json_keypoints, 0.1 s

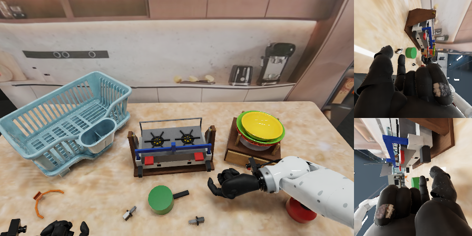R 418 -132 63, 56 48 -67, 46 -86 -24, 28, tips -6 -134 185, -7 -166 185, -10 -140 106, 3 -137 95, 18 -130 87. L 242 270 117, 60 -3 -80, 7 -99 9, 24, tips -5 137 181, -2 172 178, -15 141 92, 4 140 85, 17 139 82. Camera 92 -13 692, 70 2 -71, 2 -100 -1
{"right": {"points": [351.0, -189.7, 144.1, 407.2, -111.0, 69.0, 429.3, -152.5, 57.6], "thumb": [-5.7, -133.7, 184.7], "index": [-6.8, -165.7, 184.7], "middle": [-9.6, -140.3, 105.7], "ring": [3.1, -137.3, 94.9], "little": [18.3, -130.3, 87.4]}, "left": {"points": [170.0, 272.8, 212.6, 244.1, 247.6, 119.0, 240.9, 291.7, 115.0], "thumb": [-4.6, 137.3, 180.6], "index": [-2.4, 171.8, 178.1], "middle": [-14.6, 140.8, 92.0], "ring": [3.7, 140.2, 85.1], "little": [17.1, 139.1, 81.5]}}

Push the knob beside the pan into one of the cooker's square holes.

{"right": {"points": [351.0, -189.7, 144.1, 406.0, -108.9, 69.6, 430.3, -154.3, 57.1], "thumb": [-5.6, -133.7, 184.7], "index": [-6.8, -165.6, 184.6]}, "left": {"points": [169.9, 275.1, 210.4, 243.7, 245.8, 117.4, 241.5, 292.9, 112.8], "thumb": [-4.1, 137.5, 180.4], "index": [-2.2, 171.5, 177.9]}}
